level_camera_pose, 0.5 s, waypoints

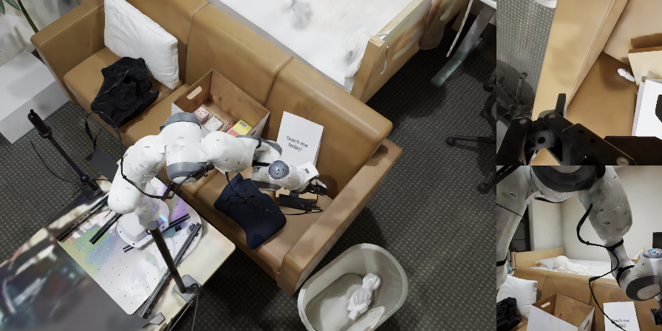R 258 1568 695, 47 87 14, -84 40 36, 88. Camera 1993, 0 89 46, 100 0 0
R565892424547587514416540536088

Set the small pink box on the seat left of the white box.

R531889466529592525404529506088
